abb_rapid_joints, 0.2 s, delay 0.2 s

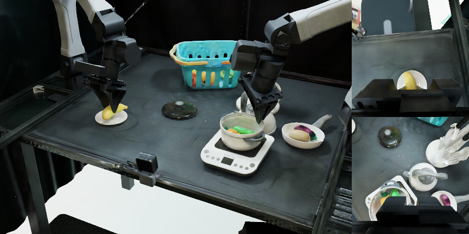R joints 19 84 62 -60 22 64, -91 -218 91, 28 29 -91, 77 -64 3, 2. L joints -11 86 53 -49 25 74, -123 231 41, -44 4 -90, 12 99 -1, 27. Camera -1070 -435 656, 79 37 -49, 42 -91 -1
T_ROB_R: MoveAbsJ [18.6,83.5,62.4,-60.1,22.4,64.1], vmax, fine, tool0;
T_ROB_R: g_MoveTo 2.2;
T_ROB_L: MoveAbsJ [-11.4,85.9,52.6,-49.1,24.7,74.4], vmax, fine, tool0;
T_ROB_L: g_MoveTo 26.8;

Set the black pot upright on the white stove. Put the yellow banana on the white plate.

T_ROB_R: MoveAbsJ [18.8,82.7,62.0,-60.0,22.6,64.3], vmax, fine, tool0;
T_ROB_R: g_MoveTo 0.0;
T_ROB_L: MoveAbsJ [-11.5,86.5,51.1,-48.9,24.4,74.3], vmax, fine, tool0;
T_ROB_L: g_MoveTo 0.0;
